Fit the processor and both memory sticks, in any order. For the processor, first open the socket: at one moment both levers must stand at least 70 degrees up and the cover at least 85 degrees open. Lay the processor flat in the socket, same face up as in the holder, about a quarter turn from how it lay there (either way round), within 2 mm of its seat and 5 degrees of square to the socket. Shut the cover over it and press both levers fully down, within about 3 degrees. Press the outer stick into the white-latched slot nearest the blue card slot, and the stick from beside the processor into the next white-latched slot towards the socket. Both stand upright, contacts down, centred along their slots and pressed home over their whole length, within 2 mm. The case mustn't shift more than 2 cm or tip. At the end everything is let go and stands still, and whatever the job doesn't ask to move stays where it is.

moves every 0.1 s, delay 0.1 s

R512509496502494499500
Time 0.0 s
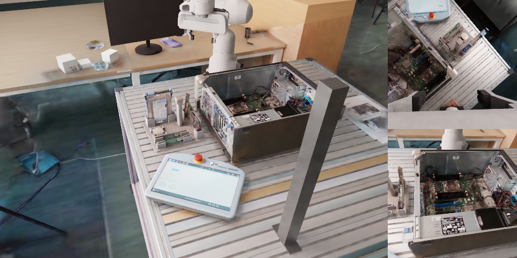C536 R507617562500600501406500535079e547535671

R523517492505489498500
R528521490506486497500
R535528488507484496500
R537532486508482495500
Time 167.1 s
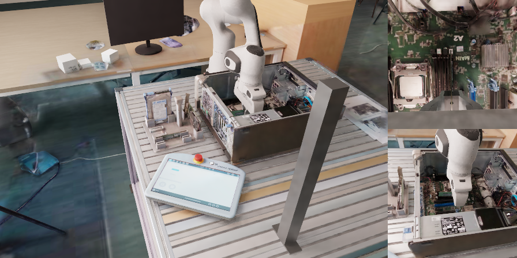C536 R554688537496600500531502405001e531543592

R498510498501498497499
R498511497501498497499
R498512497501498497499
R498513497501498497499
R498513497501498497499
R498513497501498497499
R498512497501498497499
R498512497501498497499
R498511497501498497499
R498508498501499497498
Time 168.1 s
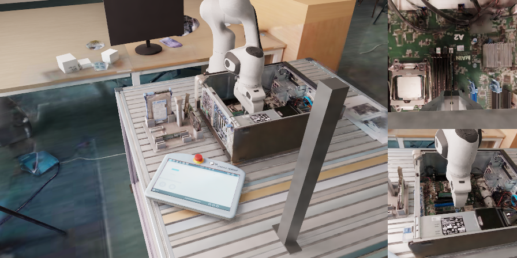C536 R554689536497600501532502405001e531544591

R498507498
R498506499
R499503499
hold
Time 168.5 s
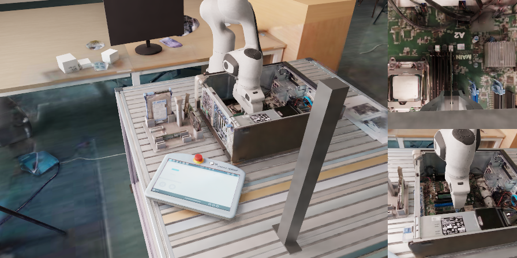C536 R553691536499600502533502406001e530545590

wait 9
R499501499500500500514
R499500499500500500507
R499499499500500500507
R499496498
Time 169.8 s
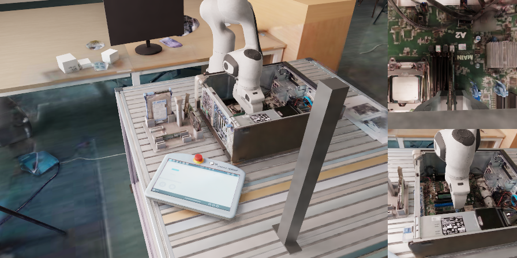C536 R553692536499600502533502406009e530546589

R498495498
R498495499
R498495499
R498495499
R498495499
R498495499
R499495499
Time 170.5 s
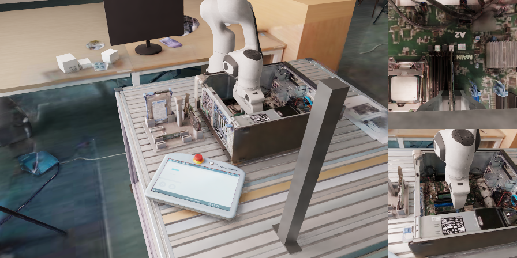C536 R553692536499600502533502406007e529546589

R500495499
R501495499
R501495499
R500496500
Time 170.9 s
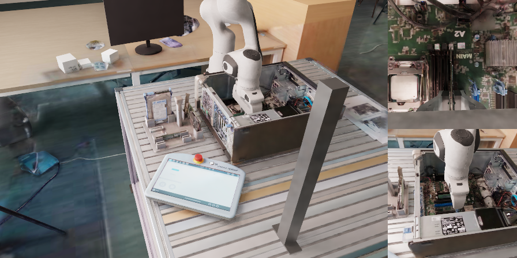C536 R553692536500600502533502406007e529546589

R499496500
R499497501
R499499502
R499500503
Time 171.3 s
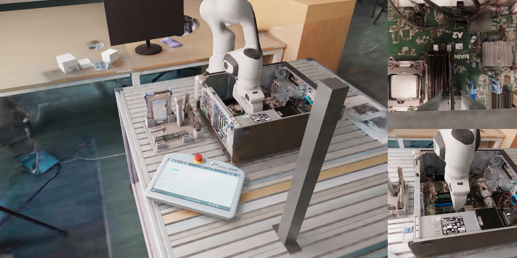C536 R553691535499600501533501406007e529545590

R500500503
R500500503
hold
hold
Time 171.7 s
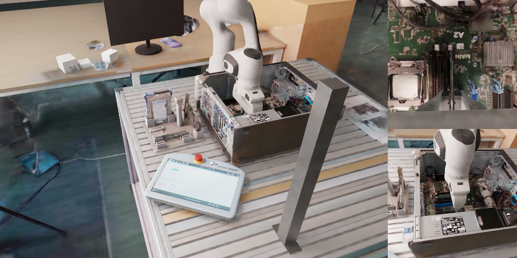C536 R553691536499600502533502406007e529545590

hold
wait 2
R500490500
R500481500
R500461499
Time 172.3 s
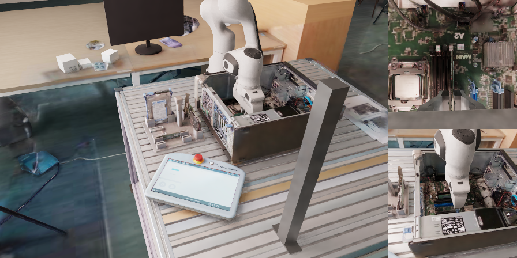C536 R553690536499600502533502406007e530544591

R498445500
R495429500
R492420502
R481419500498499502500
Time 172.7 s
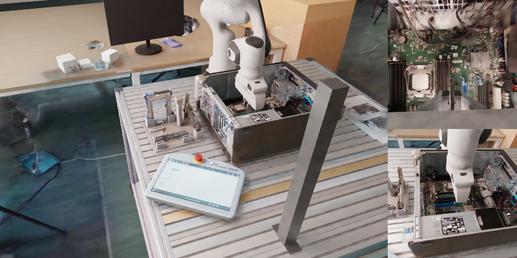C536 R555675535501600503532503405007e531537603

R472420497498498503500
R463436493498498503500
R458452488498498502500
R457465484
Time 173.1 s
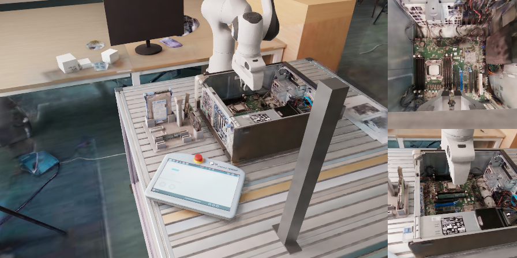C536 R548654534499600503532503405007e541530623

R466479485
R465488481499499498507
R463493479499499498507
R457495476499498499506
